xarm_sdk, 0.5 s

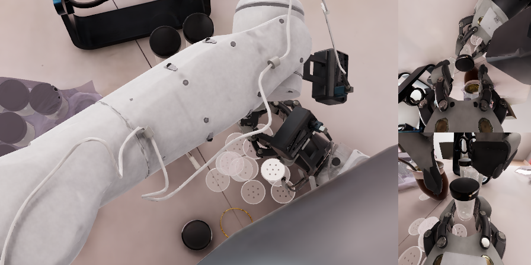R 327 -136 46, 91 41 -7, 41 -91 0, 42. L 326 -136 109, 0 0 -100, -84 55 0, 63. Camera 197 17 978, 13 -8 -99, -49 -87 0
right.set_servo_cartesian([326.5, -136.2, 46.4, -178.8, -86.0, 22.8])
right.set_gripper_position(295)
left.set_servo_cartesian([325.6, -135.7, 109.1, -179.8, -0.1, -123.1])
left.set_gripper_position(445)

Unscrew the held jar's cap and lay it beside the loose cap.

right.set_servo_cartesian([326.0, -135.8, 45.1, -178.7, -86.0, 22.7])
right.set_gripper_position(185)
left.set_servo_cartesian([324.6, -135.0, 93.1, -180.1, 0.1, -122.9])
left.set_gripper_position(214)
